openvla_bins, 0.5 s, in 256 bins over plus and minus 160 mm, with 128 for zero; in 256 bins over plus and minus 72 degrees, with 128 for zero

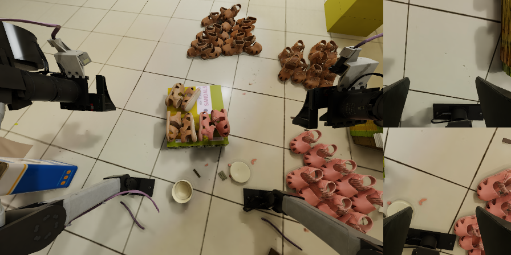R 364 -28 363, 0 -16 99, 99 -12 -2, 83. L -316 -76 408, 6 -17 98, 100 7 -4, 87. Camera 612, -4 -34 -94

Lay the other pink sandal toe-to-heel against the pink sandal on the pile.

141 126 123 130 131 136 244 128 128 128 128 128 128 254
